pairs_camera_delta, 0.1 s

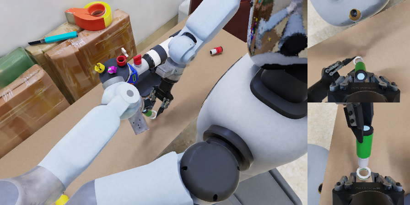R 0 43 1014, -34 77 55, -74 -58 36, 37. L -33 29 913, 17 11 98, -89 44 10, 30. Camera 1415, 0 -51 -86

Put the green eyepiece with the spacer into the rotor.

R: position x=-3 y=+3 z=-2 rotation rx=+0.3 ry=+0.2 rz=-0.1 grip=-37 | L: position x=+1 y=-2 z=+4 rotation rx=+0.3 ry=+0.1 rz=+1.2 grip=-30
